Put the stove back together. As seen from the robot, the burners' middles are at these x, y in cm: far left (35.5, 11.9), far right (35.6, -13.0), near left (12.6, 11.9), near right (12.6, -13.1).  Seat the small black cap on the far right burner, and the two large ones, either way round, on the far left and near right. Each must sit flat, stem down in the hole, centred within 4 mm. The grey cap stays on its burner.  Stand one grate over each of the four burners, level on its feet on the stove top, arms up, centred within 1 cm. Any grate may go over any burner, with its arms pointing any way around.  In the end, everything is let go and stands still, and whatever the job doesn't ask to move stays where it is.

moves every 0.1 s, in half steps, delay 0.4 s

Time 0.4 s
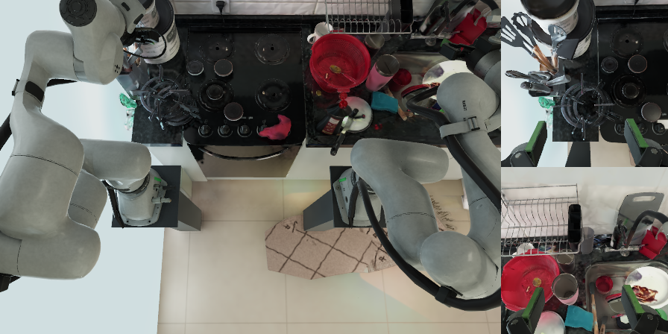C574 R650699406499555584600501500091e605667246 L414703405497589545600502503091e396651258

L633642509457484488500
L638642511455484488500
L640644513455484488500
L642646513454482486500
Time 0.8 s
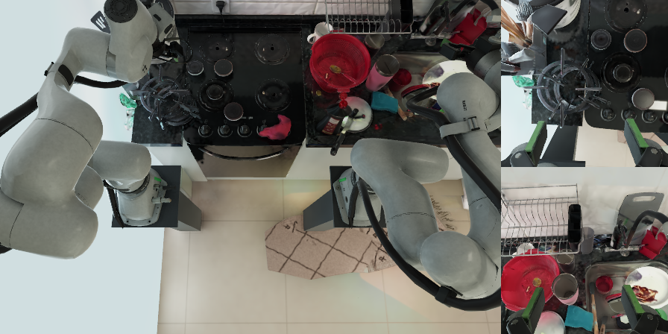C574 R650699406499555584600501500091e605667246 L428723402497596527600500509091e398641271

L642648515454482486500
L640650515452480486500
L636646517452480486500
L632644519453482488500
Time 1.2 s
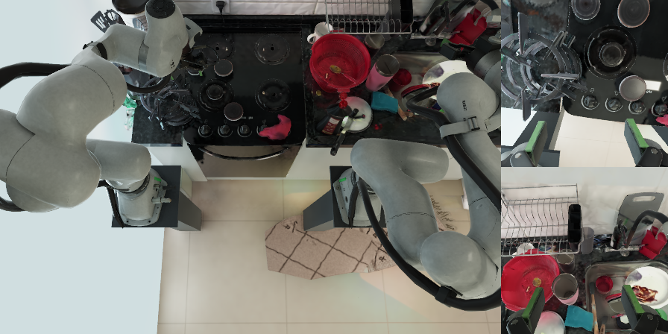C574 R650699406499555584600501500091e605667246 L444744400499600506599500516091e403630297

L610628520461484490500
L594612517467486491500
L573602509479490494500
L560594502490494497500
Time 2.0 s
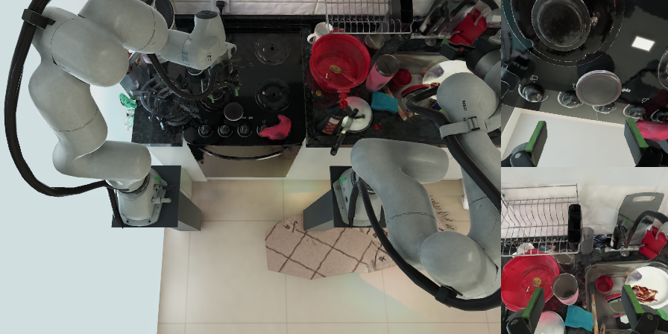C574 R650699406499555584600501500091e605667246 L473783398510594467595500530091e409639355

L508506515
L506500518506500501500
L506498516506500501500
L506498516506500501500
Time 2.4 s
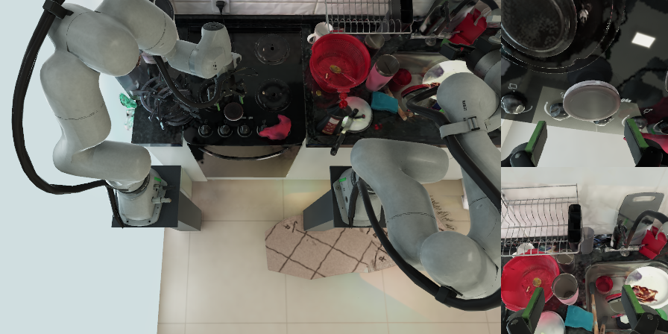C574 R650699406499555584600501500091e605667246 L477792396511593465595500531091e411644364

L505498512
L503498508
hold
hold
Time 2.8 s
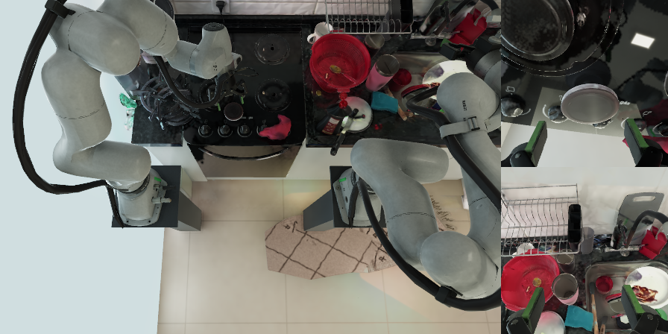C574 R650699406499555584600501500091e605667246 L478793397511593466595500531091e412645364

hold
hold
L501510494
L503522490
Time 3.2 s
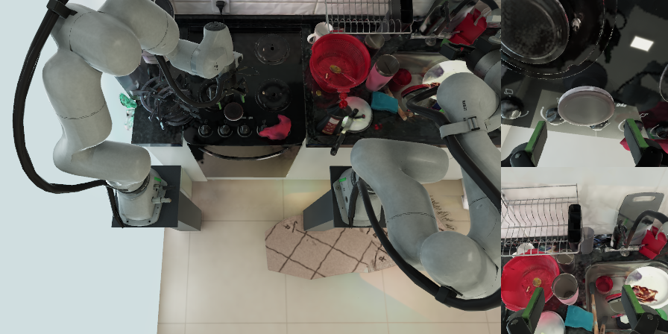C574 R650699406499555584600501500091e605667246 L479793398511594468595500531091e412645364

L505530485
L506538481
L504538482
L502536482
L500534484
L500532484
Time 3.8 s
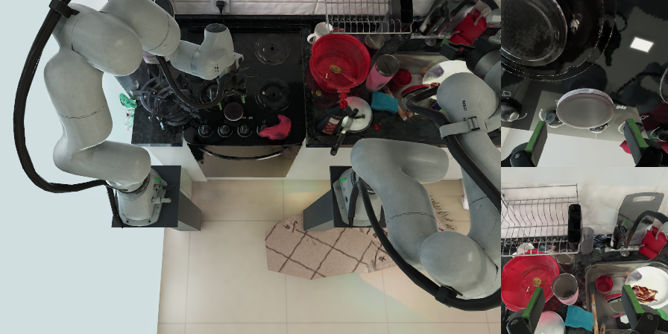C574 R650699406499555584600501500091e605667246 L479795397511594468595500531091e413646365

L499530486
L500530484
L499524488
L499516490
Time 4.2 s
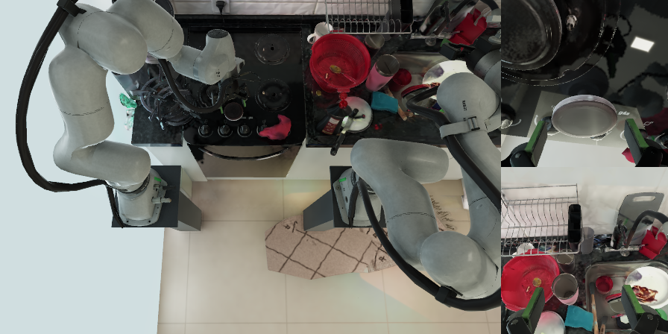C574 R650699406499555584600501500091e605667246 L480799396511594468595500531091e414648367

L497510492
L497506494
L497504494
L497504494
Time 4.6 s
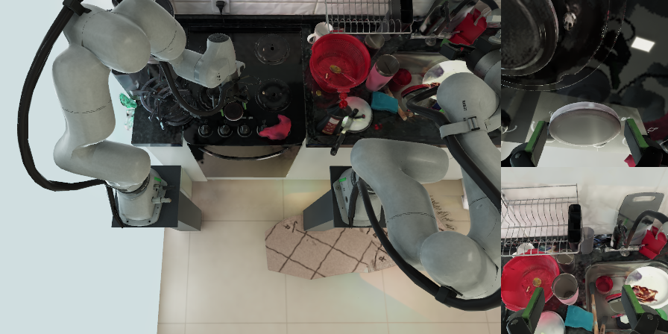C574 R650699406499555584600501500091e605667246 L480803395511594468595500531091e415650369

L497504494
L498502496
hold
hold
hold
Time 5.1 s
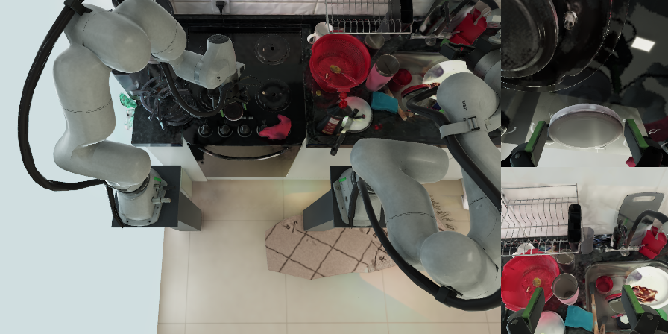C574 R650699406499555584600501500091e605667246 L480803394511594468595500531091e416651370

hold
L500498500500500500460
L500498500500500500460
L500498500500500500460
L500498500500500500460
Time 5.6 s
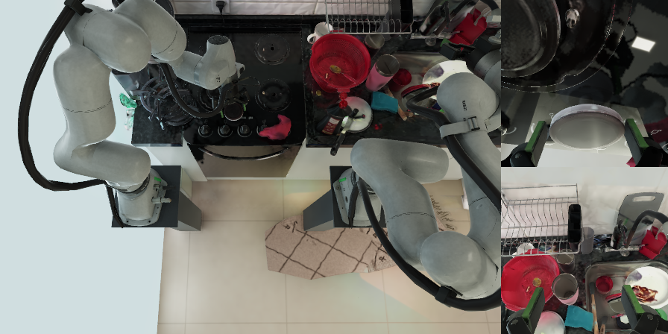C574 R650699406499555584600501500091e605667246 L480804394511594468595500531091e416651370

L500498500500500500460
L500498500500500500460
hold
hold
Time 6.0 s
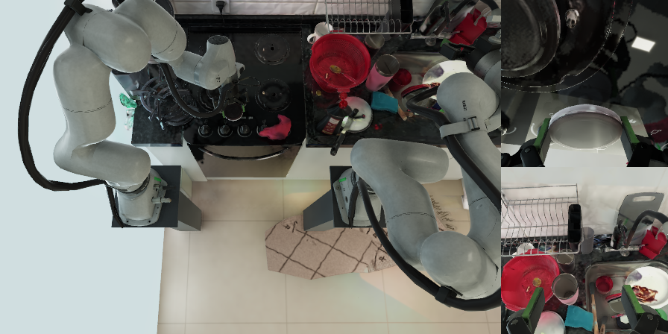C574 R650699406499555584600501500091e605667246 L480804394511594468595500531080e416651370

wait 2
L500484500
L500468500
L500442500
L500418498
L516404504496496502490
L535398513494494505490
L576424535493490507490
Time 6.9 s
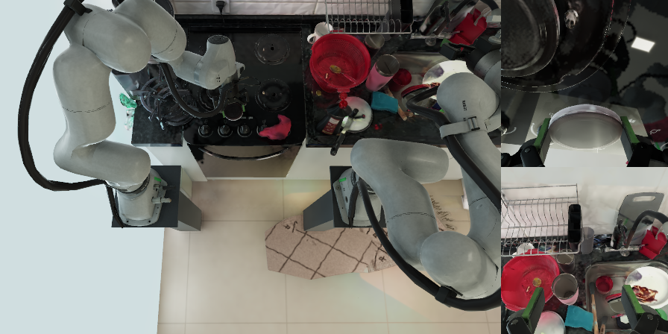C574 R650699406499555584600501500091e605667246 L480803394511594468595499531080e415650369

L614452555491486507490
L643478569489484507490
L656502579487484509490
L655518584487484509490
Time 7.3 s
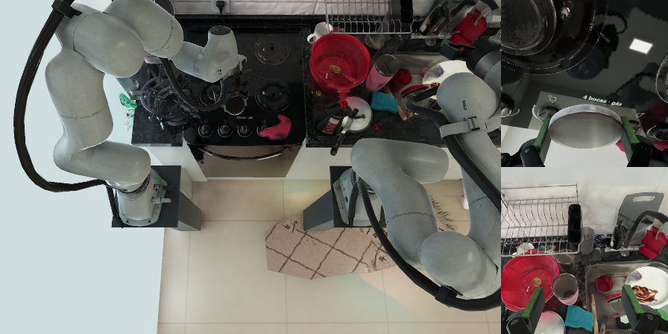C574 R650699406499555584600501500091e605667246 L483792397510595469595500532080e415646364

L649526586487484509490
L624542577487486507490
L603552566489488507490
L567562548490494505490
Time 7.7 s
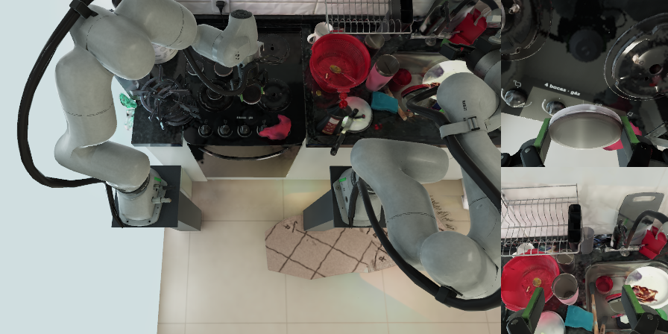C574 R650699406499555584600501500091e605667246 L501785405510595469592504540080e421650366

L541564532492496505490
L522548520494500505490
L511528513494500505490
L507510509
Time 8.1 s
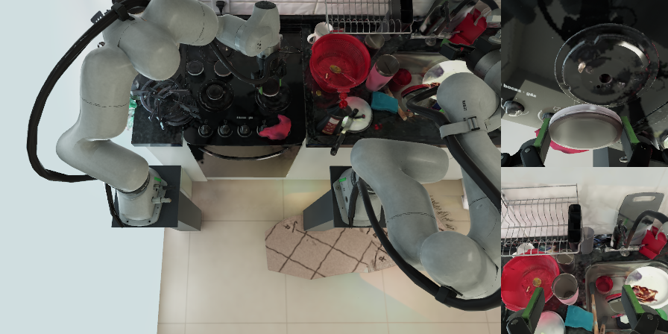C574 R650699406499555584600501500091e605667246 L518789414510594466588508546079e431664374

L505500508
L503498506
L502500504
L502502504
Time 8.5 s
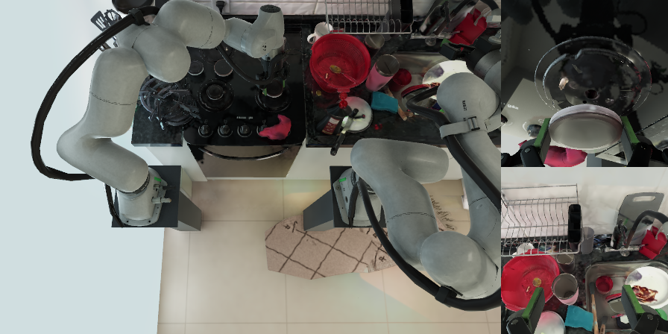C574 R650699406499555584600501500091e605667246 L522796417509593465588509547079e435672377

L502504502
L502504502
hold
hold
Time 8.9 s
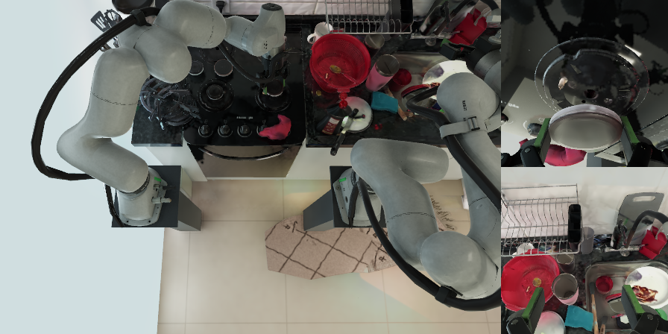C574 R650699406499555584600501500091e605667246 L522796417508593464588510547079e435673377

hold
hold
hold
hold
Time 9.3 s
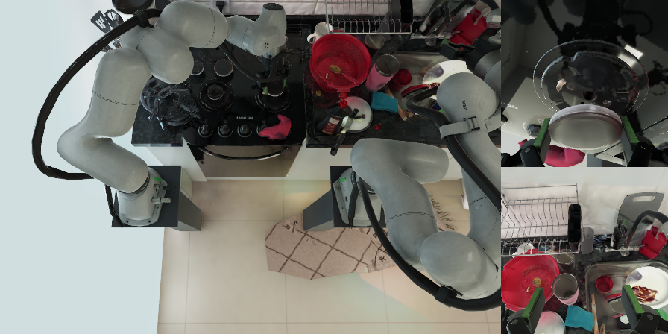C574 R650699406499555584600501500091e605667246 L522796418507593464588511547079e436674377

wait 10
L499510494
L499524490500500498490
L499530490
L501536492
L504536498
L506536501
L509534505
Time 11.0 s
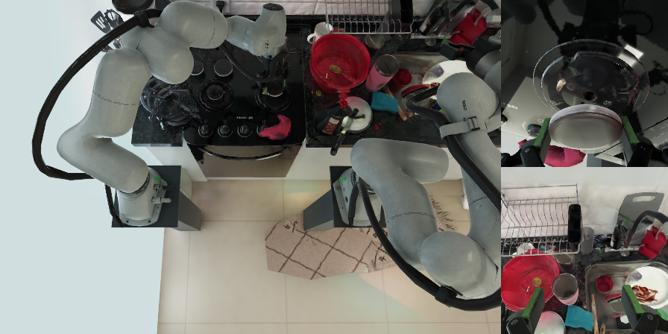C574 R650699406499555584600501500091e605667246 L522797417507593463588512547079e436674377

L511534507
L513530511504502496490
L515528513504502496490
L517524514504502496490
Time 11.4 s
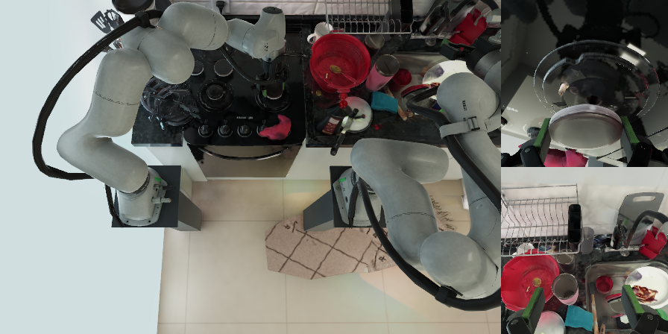C574 R650699406499555584600501500091e605667246 L522800416507592462587513547079e436675378

L520524516506500495490
L520524516507500491490
L517526514509500489490
L513526509511500487490
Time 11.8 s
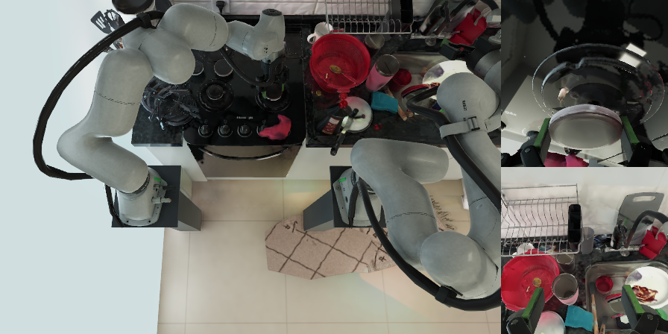C574 R650699406499555584600501500091e605667246 L521802415507592462588513547079e437676378

L506526503511500487490
L500526498511502487490
L496520496511502485490
L498510496509500489490
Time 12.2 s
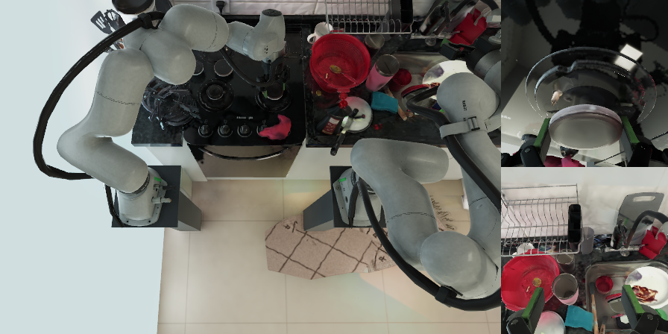C574 R650699406499555584600501500091e605667246 L523802417509593464588510547079e437677378

L498508496507500491490
L498508496503500494490
L498508496503500494490
L498506496
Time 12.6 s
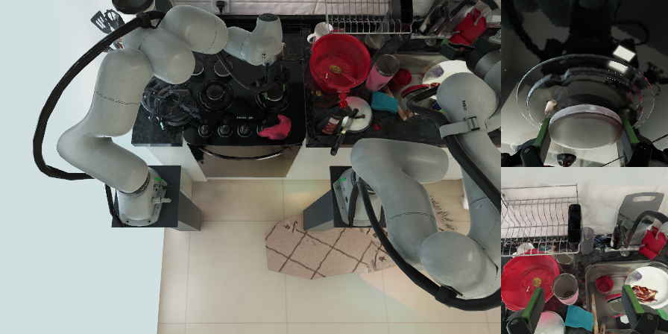C574 R650699406499555584600501500091e605667246 L523805417513594468588504547080e436676378

L498506496
L498506496
L498506496
L498508496
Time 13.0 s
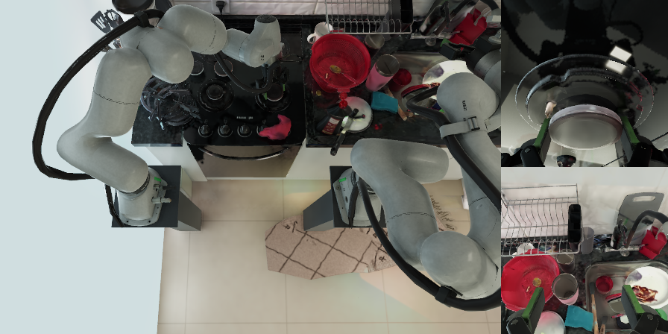C574 R650699406499555584600501500091e605667246 L523805417515594469588501547080e436675378

L500508496
L500508496
L500508496
L500504498
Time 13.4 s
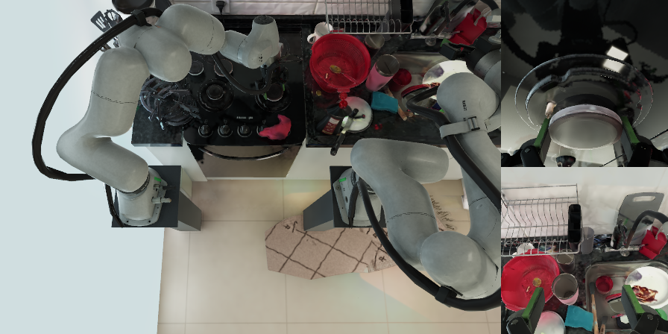C574 R650699406499555584600501500091e605667246 L523805417517594470588499547080e435674378

L500500498
L500500498500500500514
L500500498500500500512
L500500498500500500512
L500500500500500500506
L502496504
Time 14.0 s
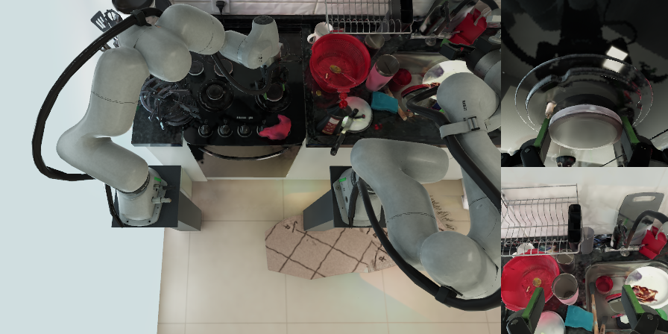C574 R650699406499555584600501500091e605667246 L523805417517594471588499547080e434674378

L505494506
L505494506
L504494504
L504494504
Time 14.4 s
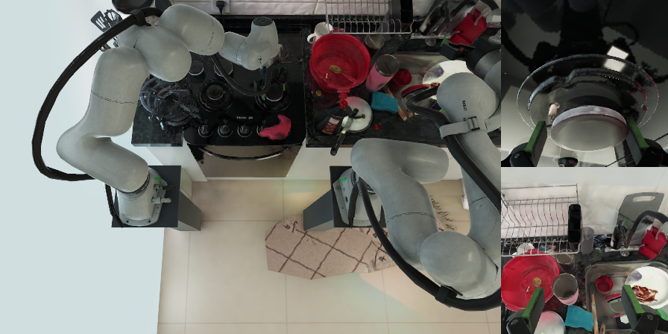C574 R650699406499555584600501500091e605667246 L522806416517594470588499547091e434674378

L504496502
hold
L502480502
L500460504
L485434515
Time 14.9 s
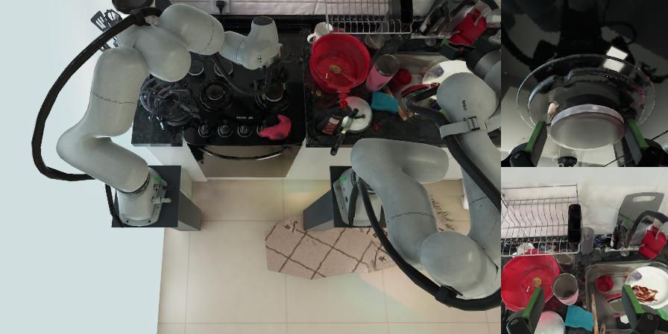C574 R650699406499555584600501500091e605667246 L523805417517594471588498547091e434674378

L466414521
L427422539496508502500
L392436551496516504500
L363456561496520504500
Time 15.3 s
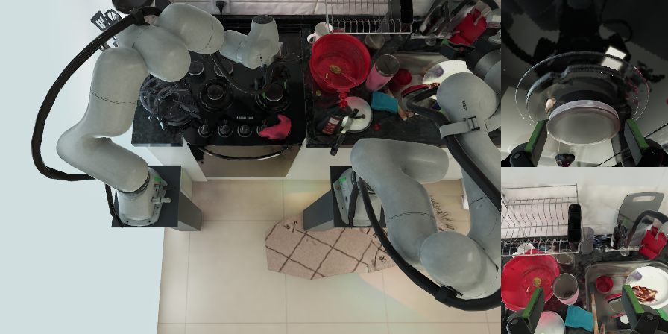C574 R650699406499555584600501500091e605667246 L524803418518594472588497548091e434672378

L349470565496522504500
L346476567496522504500
L346478569497524506500
L346478569499524506500
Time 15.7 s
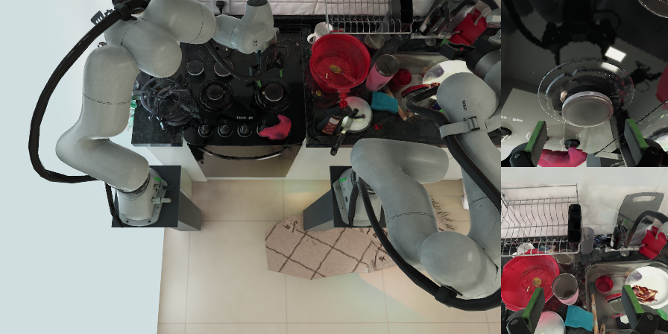C574 R650699406499555584600501500091e605667246 L516791426517594471590497544091e428667377

L350476573499524506500
L364482567501526506500
L378488564501526508500
L406516541499520508500
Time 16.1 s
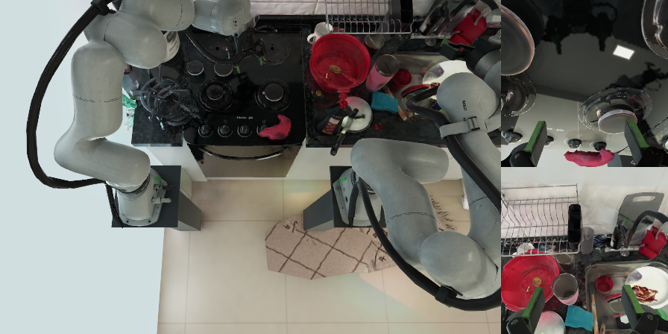C574 R650699406499555584600501500091e605667246 L494787438515594468593497536091e419664380

L428540523499514506500
L456556504499508506500
L475566492499506506500
L487554493498504504500
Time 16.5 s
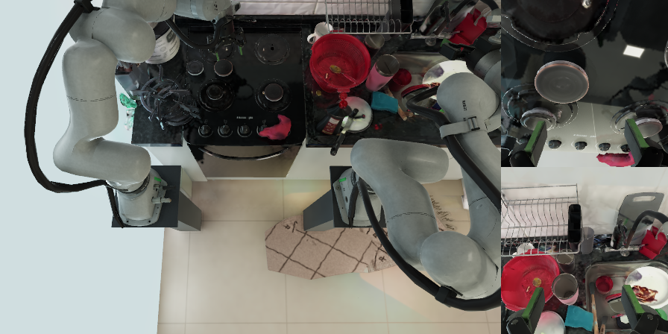C574 R650699406499555584600501500091e605667246 L474784448511594467597497526091e412663381

L492538499500504504500
L492524503502504504500
L493516507504504504500
L493516507504502504500
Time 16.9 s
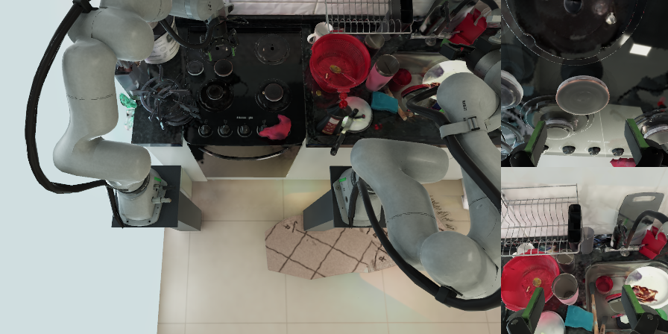C574 R650699406499555584600501500091e605667246 L468789449510593466597498522091e411664383

L493516507505502506500
L492514505
L496512500
L498508500
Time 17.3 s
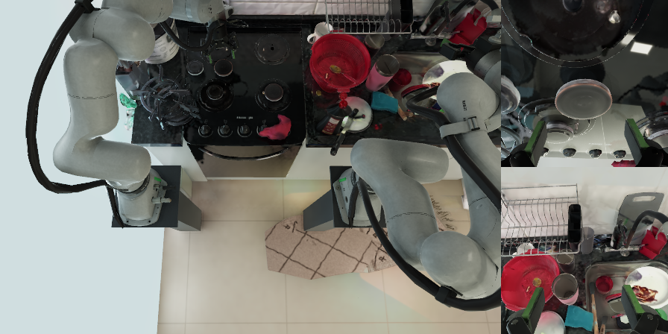C574 R650699406499555584600501500091e605667246 L468791448509593465598498522091e411666383

L500504500
hold
hold
hold
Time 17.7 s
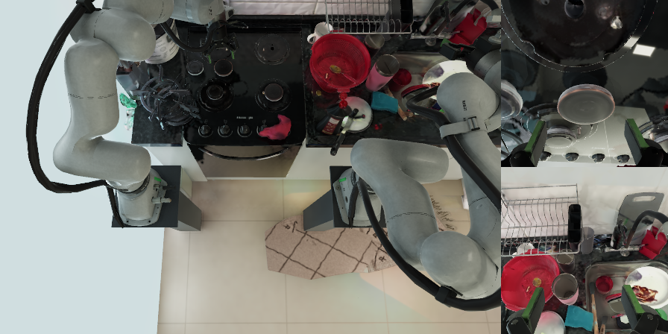C574 R650699406499555584600501500091e605667246 L467793449508594466598499520091e411666384

hold
hold
L502508496
L501520494
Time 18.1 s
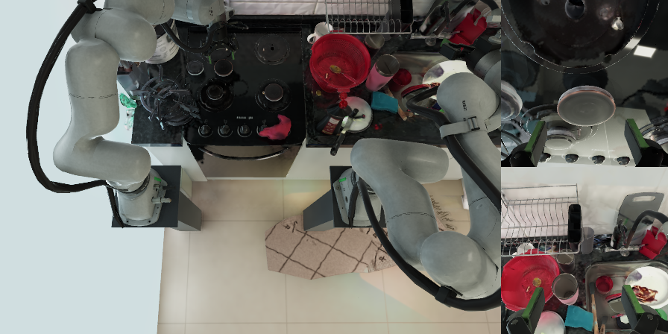C574 R650699406499555584600501500091e605667246 L467793449507594467598500521091e411666384

L503528490
L503534488
L503534488
L503530490
L503528490
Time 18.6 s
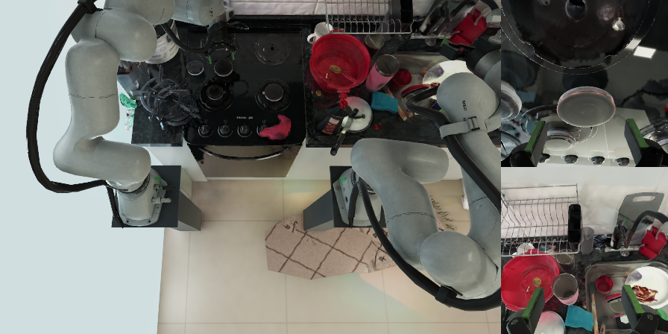C574 R650699406499555584600501500091e605667246 L467794449507594467598500521091e412667384

L503526490
L501524490
L501524490
L501518492
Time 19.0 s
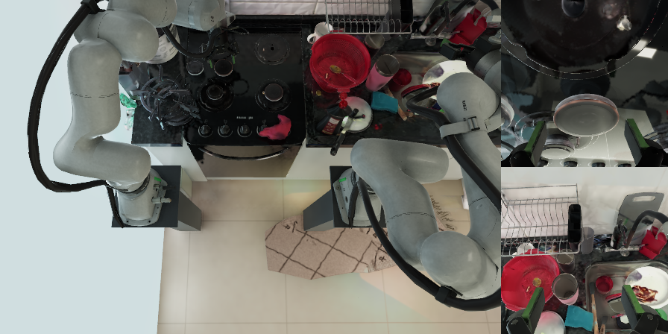C574 R650699406499555584600501500091e605667246 L468799447507594467598500521091e412668385

L501512494
L500506496
hold
hold
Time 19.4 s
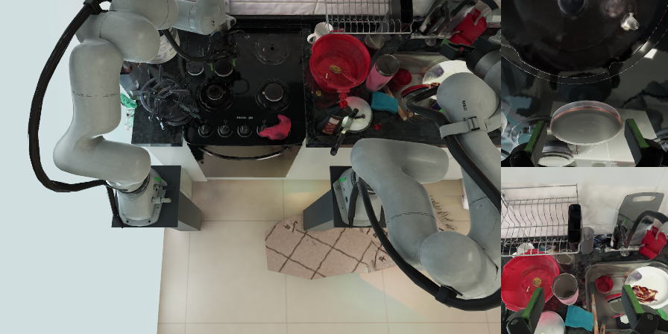C574 R650699406499555584600501500091e605667246 L468802446507594467598500521091e413669385

hold
hold
L500500500498500500460
L500500500498500500460
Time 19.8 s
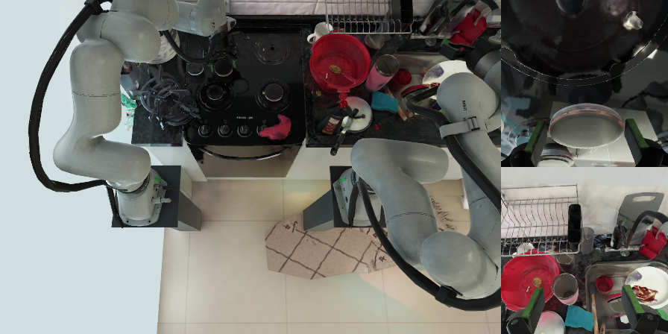C574 R650699406499555584600501500091e605667246 L468803446507594467598500521091e413670385

L500500500498500500460
L500500500498500500460
L500500500498500500460
L500500500498500500460
hold
